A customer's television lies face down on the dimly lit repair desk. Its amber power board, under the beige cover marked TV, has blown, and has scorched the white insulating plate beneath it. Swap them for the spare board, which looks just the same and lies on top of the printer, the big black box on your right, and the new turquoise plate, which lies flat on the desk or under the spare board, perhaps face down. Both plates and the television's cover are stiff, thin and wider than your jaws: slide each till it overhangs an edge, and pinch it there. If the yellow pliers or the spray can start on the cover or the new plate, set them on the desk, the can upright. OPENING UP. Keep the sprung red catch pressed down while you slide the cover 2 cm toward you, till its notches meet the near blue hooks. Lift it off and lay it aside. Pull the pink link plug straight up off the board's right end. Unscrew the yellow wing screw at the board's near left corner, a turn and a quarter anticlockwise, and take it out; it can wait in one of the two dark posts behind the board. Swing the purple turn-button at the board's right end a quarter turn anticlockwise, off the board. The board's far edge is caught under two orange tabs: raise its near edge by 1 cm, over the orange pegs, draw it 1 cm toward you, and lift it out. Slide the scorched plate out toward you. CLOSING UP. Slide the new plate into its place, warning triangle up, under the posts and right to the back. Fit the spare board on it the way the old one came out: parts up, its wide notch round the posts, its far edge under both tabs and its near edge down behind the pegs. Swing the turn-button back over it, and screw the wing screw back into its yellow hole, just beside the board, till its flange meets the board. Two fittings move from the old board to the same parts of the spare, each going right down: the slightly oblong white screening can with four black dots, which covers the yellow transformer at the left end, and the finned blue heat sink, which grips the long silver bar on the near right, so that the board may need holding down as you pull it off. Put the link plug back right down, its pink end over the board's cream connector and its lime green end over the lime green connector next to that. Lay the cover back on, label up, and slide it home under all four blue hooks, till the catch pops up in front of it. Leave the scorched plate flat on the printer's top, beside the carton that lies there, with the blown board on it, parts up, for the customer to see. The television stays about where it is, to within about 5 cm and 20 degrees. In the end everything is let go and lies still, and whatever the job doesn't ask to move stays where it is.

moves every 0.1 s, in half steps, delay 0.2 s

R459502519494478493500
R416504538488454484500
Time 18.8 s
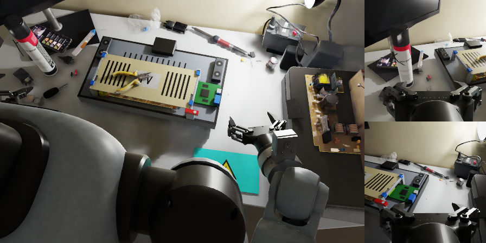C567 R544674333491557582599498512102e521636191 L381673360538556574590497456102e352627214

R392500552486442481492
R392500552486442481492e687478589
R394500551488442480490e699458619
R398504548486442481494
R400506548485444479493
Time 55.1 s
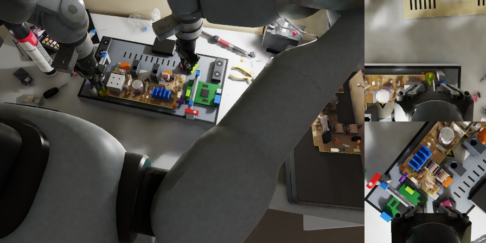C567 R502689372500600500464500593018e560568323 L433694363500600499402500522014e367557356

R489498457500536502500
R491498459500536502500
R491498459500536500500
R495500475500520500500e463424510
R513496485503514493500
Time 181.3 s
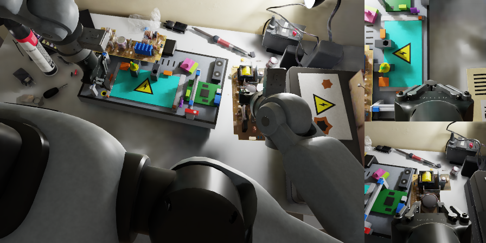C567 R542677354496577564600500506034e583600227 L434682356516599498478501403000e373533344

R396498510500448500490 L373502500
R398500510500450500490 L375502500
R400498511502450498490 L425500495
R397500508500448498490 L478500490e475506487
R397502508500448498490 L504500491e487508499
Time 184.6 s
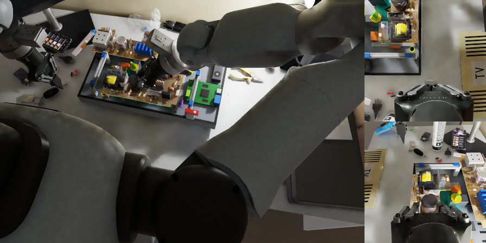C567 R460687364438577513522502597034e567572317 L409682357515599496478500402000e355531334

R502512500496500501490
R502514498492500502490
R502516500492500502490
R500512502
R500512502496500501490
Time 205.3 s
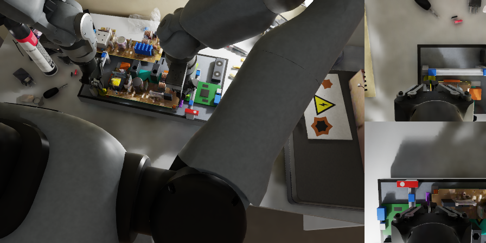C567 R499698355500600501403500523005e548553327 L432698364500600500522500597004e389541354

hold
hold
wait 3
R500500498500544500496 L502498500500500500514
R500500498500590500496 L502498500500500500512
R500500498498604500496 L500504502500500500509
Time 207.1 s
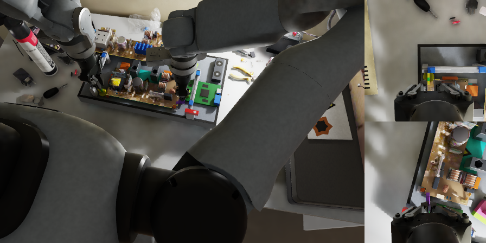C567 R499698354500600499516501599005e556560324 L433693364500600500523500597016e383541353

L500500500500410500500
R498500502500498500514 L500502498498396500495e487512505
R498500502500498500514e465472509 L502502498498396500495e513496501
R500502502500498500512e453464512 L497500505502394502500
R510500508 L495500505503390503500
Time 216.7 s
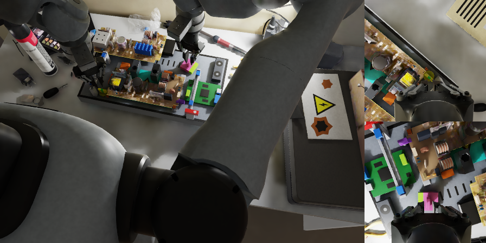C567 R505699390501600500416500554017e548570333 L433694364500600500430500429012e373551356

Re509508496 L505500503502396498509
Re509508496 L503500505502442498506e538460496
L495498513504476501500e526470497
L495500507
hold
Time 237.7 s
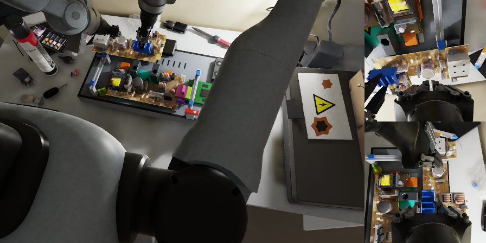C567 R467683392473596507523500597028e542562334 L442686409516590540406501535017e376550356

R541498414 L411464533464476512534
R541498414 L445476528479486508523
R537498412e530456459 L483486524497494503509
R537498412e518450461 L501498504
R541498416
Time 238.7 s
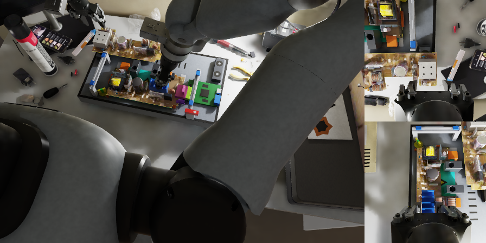C567 R481686360473596506523500597028e554549320 L428681414506597523403501522057e373545353

R502508502
R501500504
hold
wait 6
L499518488
L499534478502498500500
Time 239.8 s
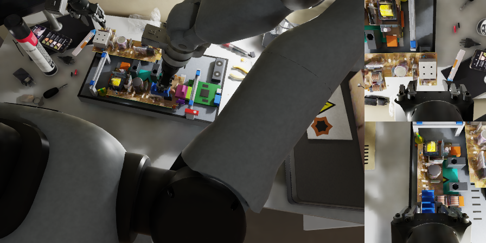C567 R481689360473596506523500597028e552549322 L428681414506597523403501522057e373546353

L498538470
L497532476498498500500
L497524486
L496522489
L498518490
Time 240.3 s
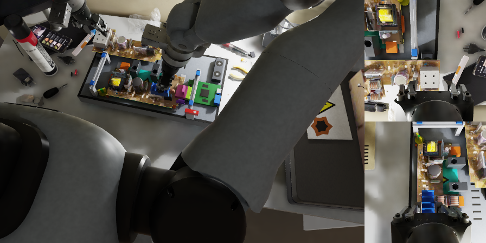C567 R481689360473596506523500597028e552549322 L428688410506597523402501521057e373548354

L498512492500498500500
L499510496
L498512498
L498514498
L498512500
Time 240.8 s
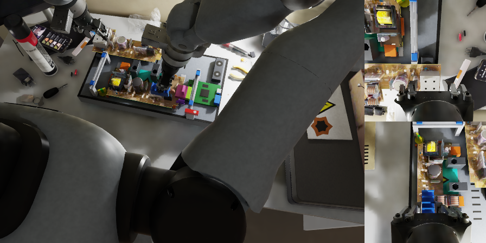C567 R481689360473596506523500597028e552549322 L428691408506597523402501520057e374550355

L498512500
L498508500
hold
hold
hold
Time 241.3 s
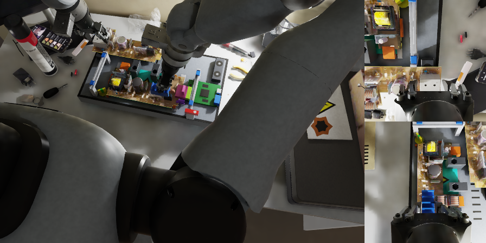C567 R481689360473596506523500597028e552549322 L428693408506597523402501520057e374552356

L500500502500500500460
L500500502500500500460
L500500500500500500460
L500500498500500500460
L500500498500500500460
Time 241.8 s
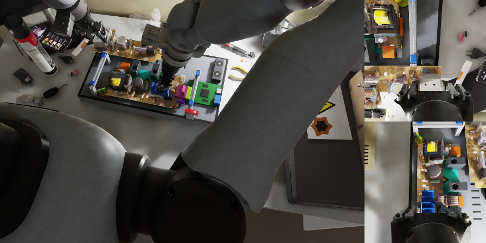C567 R481689360473596506523500597028e552549322 L428693409506597524402501520045e374552356

L500500498500500500460
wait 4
R500506500
R500510502
R500510500
R500510502e478492511
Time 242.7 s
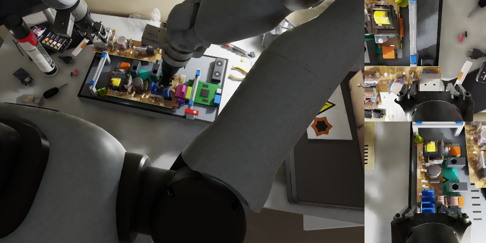C567 R481689360473596506523500597028e551549322 L428693408506597524402501520045e374551356

R500512500e474492514
R506512501
R506512501
R504514501
R504510499
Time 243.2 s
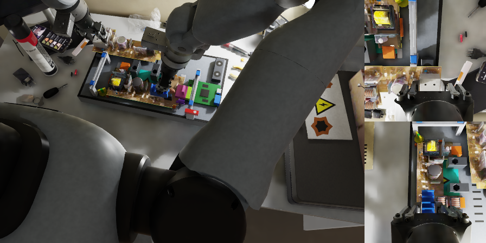C567 R481692360473596506522500597028e549549324 L428693408506597524402501520045e374551356

R506512499
R506514501
R506512501e490502508
R506512499
R506512501
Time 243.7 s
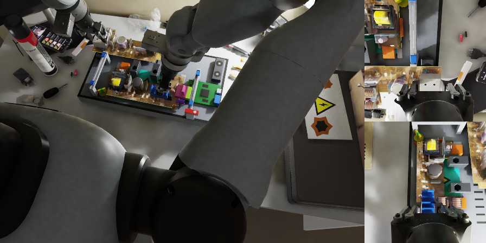C567 R480694360472596506522500597028e548550325 L428693408506597524402501520045e374551356

R506512501
R506512501
R506514501
R500500500
hold
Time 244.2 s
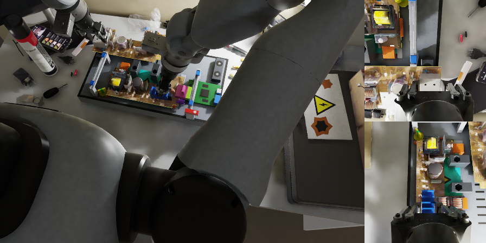C567 R480695360473596506522500597028e547551326 L428693408506597524402501520045e374551356

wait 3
R502506500
R500508500
R500512500
R500500500
R500500500
hold
hold
R500502500500500500514
R500502500500500500512
R500502500500500500510
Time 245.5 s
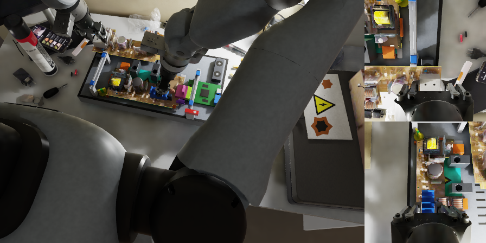C567 R480695360473596506523500597028e547551327 L428693408506597524402501520045e374551356

hold
hold
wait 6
R502482500 L500488500
R502464500 L500476500
R500452502 L500468502
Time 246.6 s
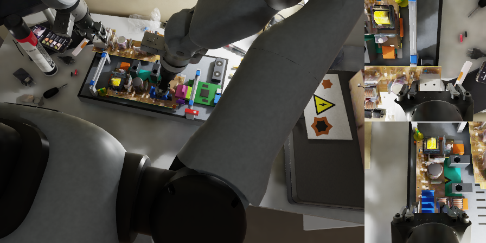C567 R480695360473596506522500597038e547550326 L428693408506597523402501520045e374551356

R498452502 L500468502
R502462530502500512505 L507472486
R505470560504500520505 L513474473
R514482567506502517500 L514480468
R513484563506502517505 L519490455
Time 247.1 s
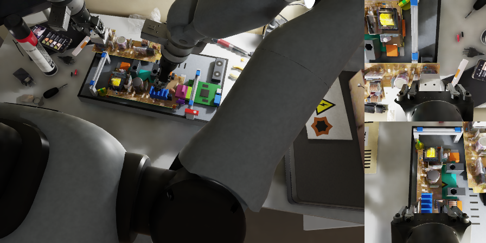C567 R480685365466594506521501598041e550546322 L429686406505597523402500520045e373546353

R513484563505502522500 L524498440
R516484564506504519500 L525500433
R516484566506504517505 L525498435
R510482567505500522500 L527498433
R512482567506502519500e526544498 L527500435
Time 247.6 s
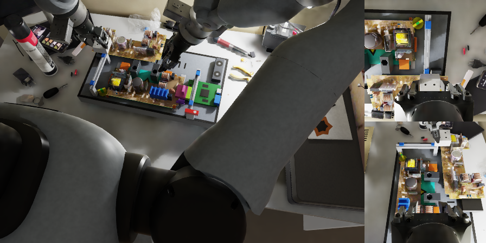C567 R482681379451587510521501598047e556552320 L433684393505597524402501519045e373543352

R513492540504504509500e520528496 L527500433e507502503
R501494514 L526500431e509504504
R497496503 L527502433
L521502444
L519502453
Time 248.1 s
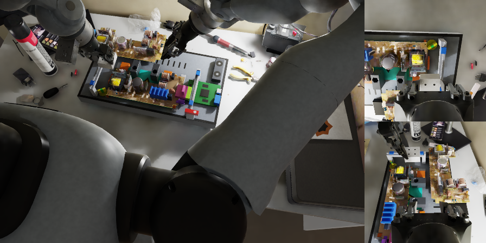C567 R483679388444582513522500598049e559557320 L439684377506597524402501520045e376543352

L516502460
L511502467
L509502474
L506502482
L506508491
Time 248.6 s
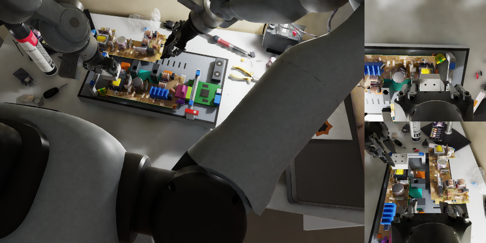C567 R483678388444582513522500597049e559557320 L442685368506597524402501520045e379543353

L503510497
L502512498
L502512502
L502514502
L502512502e500516508
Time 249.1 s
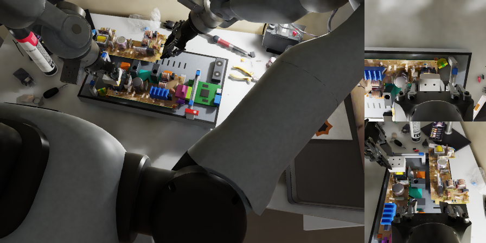C567 R483678388444582513522500597049e559557320 L443687367506597523402501520045e380545354

L500508502e495514505
hold
L503498503
L503498503
L503498503
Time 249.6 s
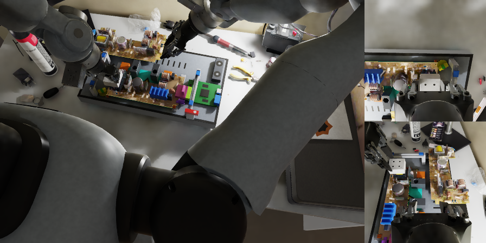C567 R483678388444582513522500597050e559557320 L443689366505597523402501520045e380547355

hold
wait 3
L500506500
L502510498
L502510498
L502510498
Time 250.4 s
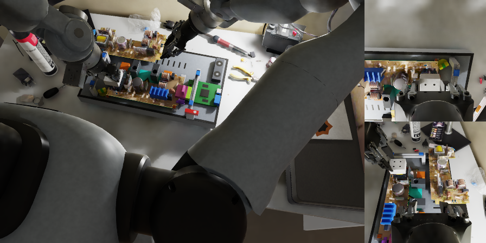C567 R483678388444582513522500597050e559557320 L443689367506597524402501520045e380547356

L500512500
L500512498
L500512500
L500512500
L500510498e495514505
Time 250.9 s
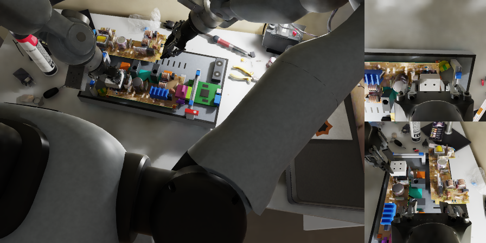C567 R483678388444582513522500597050e559557320 L444692367506597524402501520045e381550357

L500510498e493516506
L500512498
L500510500
L500510500
L500512500
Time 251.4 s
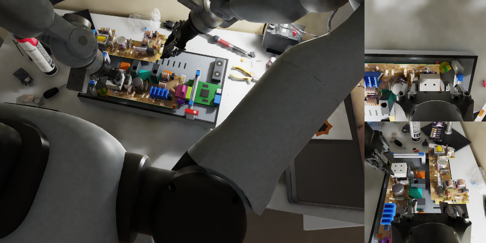C567 R483678388444582513522500597050e559557320 L444694367506597524402501520045e381552358

L500512498
L500512498
L500512498
L500510498
L500500500
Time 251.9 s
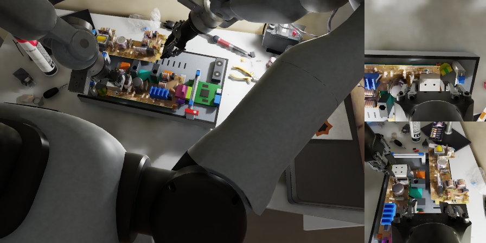C567 R483678388444582513522500597050e559557320 L444697367506597524402501520045e382553359

hold
L500498500
hold
L500500498500500500514
L500500498500500500510
L500500500500500500508
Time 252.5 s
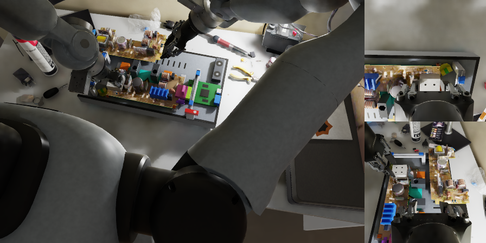C567 R483678388444582513522500597050e559557320 L444696367506597524402501520049e382553359

hold
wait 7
R496510464495498478500 L500486498
R492520426491498457500 L500470498
R477518401487496450492 L500462500
R480522396487496448492 L500462502
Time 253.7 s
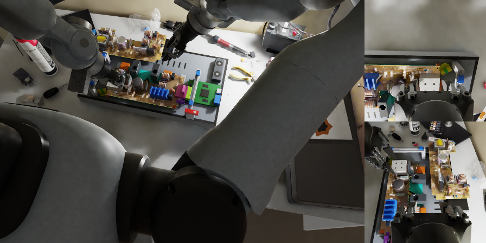C567 R484680382457590511524499597050e554553322 L443694366505597524402500520054e380552358

R483522399487494448490 L477472489492476493500
R479520400487494450494 L456480475485454487500
R486512442494496471500 L442486469483444485495
R491504477498494492500e450478507 L444486469483444485495
Re467478499 L444486469483446485493
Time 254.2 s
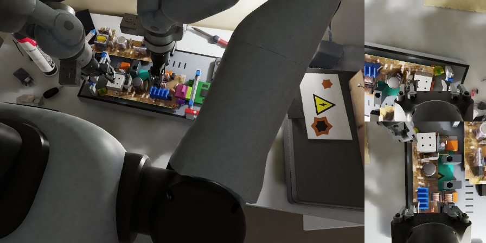C567 R480685360496600500522500598038e535541328 L436687363507598517401508493053e366550352

R506500499 L444486469483446485500
R503502497 L444486469481444486495e386536436
R502502498 L444486469481444486500e386542426
L447486470483444485495
Re484492499 L446486469483446485500
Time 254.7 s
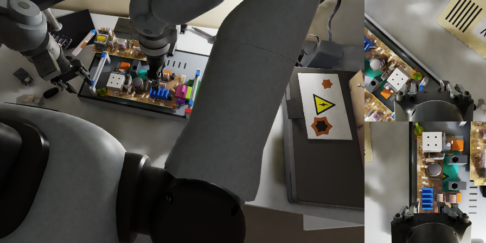C567 R480685360497600501522500598038e529539328 L422684356514599505418515444045e339558337

Re482490500 L444486469482446483494
L446486469482444483500
L448488468481444486495
L448486468481444486500
L449486472482444483495
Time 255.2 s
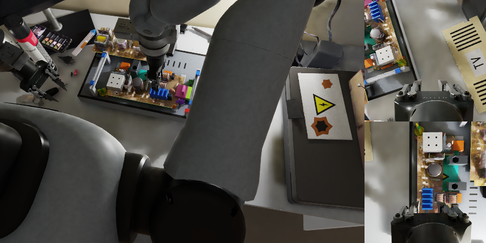C567 R480685360497600501521500598038e528538328 L406680347527596499462510408037e316581304

L455486471482444481500
L455484473482444481495
L449486474482444483500
L448494468480444484500e524528374
L450500466480446482500e526502382
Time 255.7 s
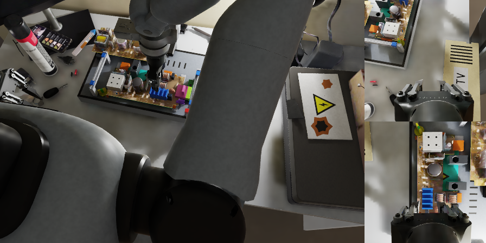C567 R480685360497600501521500598038e527538328 L393677339542591499510495401031e313611266

L449508460478448482500
L450512457477448480500
L457516452477448476495e545490392
L459520450476448474495e544472401
L455530444474452473500
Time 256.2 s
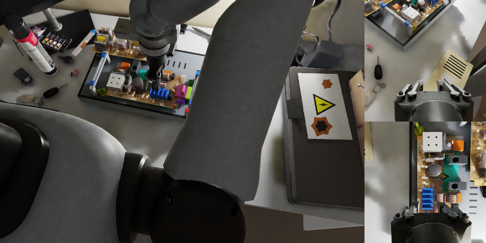C567 R480685360497600501521500598038e527538328 L383678330557582504546473415029e322614241

L459534441475452470500
L464538438475452469500e548472426
L468538435475454469500e537458441
L463542432473454469500
L463542432473452469500
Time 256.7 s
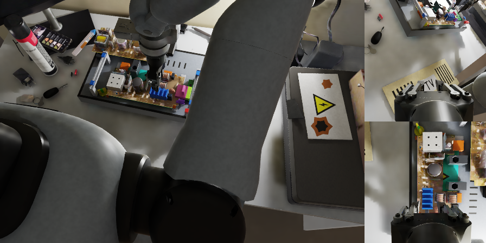C567 R480685360497600501521500598038e527538328 L374686314575564517563439451026e334609220

L465542434473452469500e526472468
L465542434473454467500e512466479
L467552433473458467500
L474556444474460467500
L488570462478466466500e488528521
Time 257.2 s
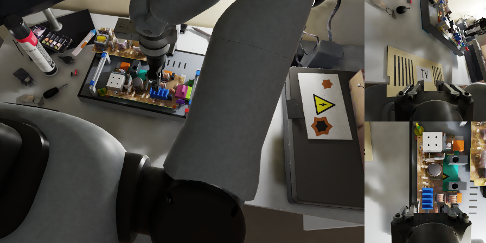C567 R480685360497600501521500598038e527538328 L368695300581548533554417487026e339606214

L497580476482472463500e472544541
L504590479484478463500
L506592482484476463500
L501560487490484480500e493550536
L494526493495494495500e488508519
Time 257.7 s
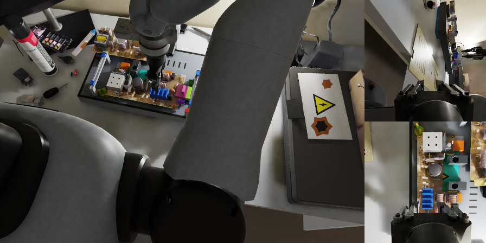C567 R480685360497600501521500598038e527538328 L369715294584524549522403511026e338617220

L494504493
hold
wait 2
R500526498 L516502507501500496500
R500546498 L528502515504500491500
R501542496498502498500 L526500515505500493500e484506522
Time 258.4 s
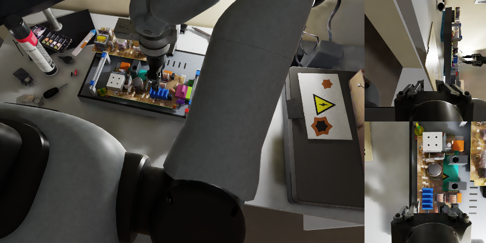C567 R480688360496600501521500598038e527540330 L370717295584522549519403512026e337622225

R500532500 L523502513503500493500e477500525
R501528504 L525504511503502493500
R502528500e511528512 L525502513505500493500
R500516502e512520508 L512500508e482498520
R497506503 L511502506502500498500e475492526
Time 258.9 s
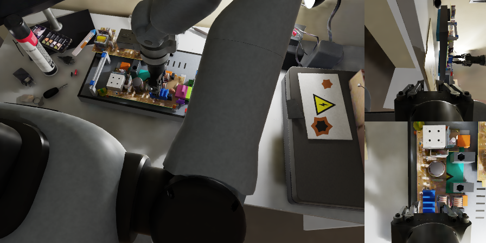C567 R481695360497600500522501598038e526544333 L376717298585516550514401508026e335624228

R497500505 L511504504500502498500
L514502507501500496500
L510500508
L512500508501500496500e484498522
L511500506e479498527
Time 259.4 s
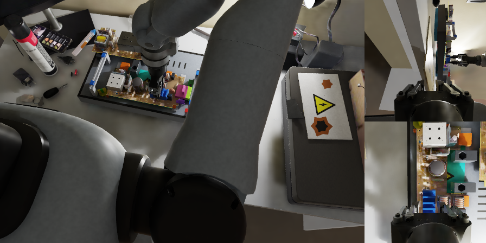C567 R480696360497600500522501598038e527546334 L378717299585513550511401507026e332625232

L509502504502502498500
L507502503
hold
hold
hold
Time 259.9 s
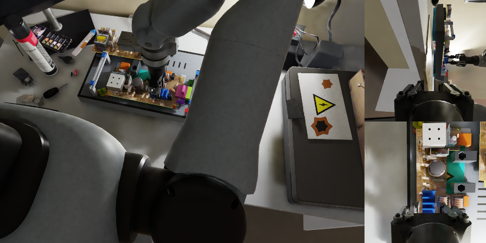C567 R480696360497600500522500598038e528547334 L380717301586511550509401506026e330625235

hold
R500500500500500500462 L500500500500500500474
R500500500500500500462 L500500500500500500474
R500500500500500500473 L500500500500500500484
R500500498500500500473 L498506498498500502495
R500500498500500500473 L498506498498500502495
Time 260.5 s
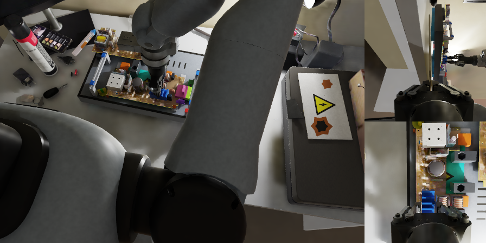C567 R480696360497600500522500598028e528547334 L381716301586509550508400506005e330626235

L498506498500500502495
L498504498
L498504498
L498504498
L498504498
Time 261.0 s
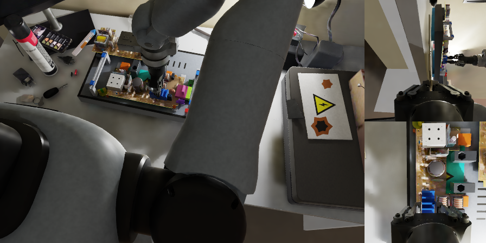C567 R480696360497600500522500598028e528546334 L381717301586510550508400505006e331626235

L498504498
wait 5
R504500499
R508500498
R510500498
R514500499
R510500500
R510502500
R508502500
R508502500
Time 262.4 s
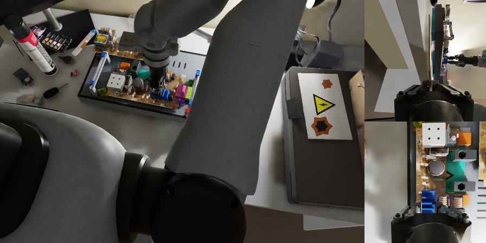C567 R481696360497600500522500598028e529546333 L381717301586510550508400505006e331626235

R508502500
R508502500
R506502501
R504500501
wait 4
R502504500
R500506500
R500508500
R500512500
R500500500
hold
R500500500
hold
R500500500500500500514
R500500500500500500512
R500500500500500500510
R492498502
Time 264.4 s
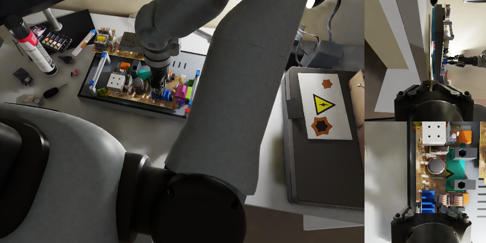C567 R483696359498600500522500597036e529546333 L380717301586510550508400505006e331626235

R492498502
R494498501
R496498501
hold
hold
